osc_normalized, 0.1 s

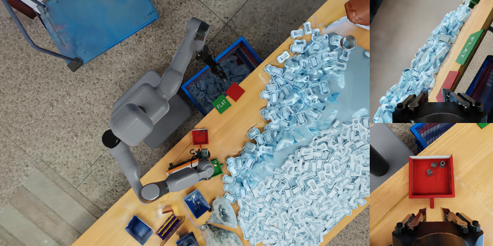R 412 90 67, -20 17 -97, 64 77 0, 26. L 191 520 43, 100 -3 0, -2 -50 -86, 25. Camera 153 167 2011, 3 -2 -100, 69 72 1

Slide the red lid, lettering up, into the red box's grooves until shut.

[-0.009, -0.002, -0.011, -0.005, 0.003, 0.004, 0.41, -0.002, -0.002, 0.002, -0.001, 0.002, -0.004, 0.40]
